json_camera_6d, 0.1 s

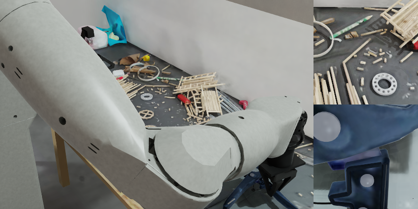R 286 209 976, -1 87 49, 90 -21 39, 19. L -176 -145 1347, 77 4 63, 57 40 -72, 89. Camera 703, 0 -87 -49
{"right": {"position": [0.286, 0.209, 0.976], "rotation": [-0.443, -0.447, 0.777, 0.896, -0.211, 0.390], "gripper": 0.019}, "left": {"position": [-0.176, -0.145, 1.347], "rotation": [0.278, -0.917, -0.287, 0.569, 0.398, -0.720], "gripper": 0.089}}

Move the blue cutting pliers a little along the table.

{"right": {"position": [0.298, 0.227, 0.955], "rotation": [-0.305, -0.468, 0.830, 0.952, -0.139, 0.272], "gripper": 0.005}, "left": {"position": [-0.177, -0.148, 1.347], "rotation": [0.278, -0.917, -0.287, 0.569, 0.398, -0.720], "gripper": 0.089}}
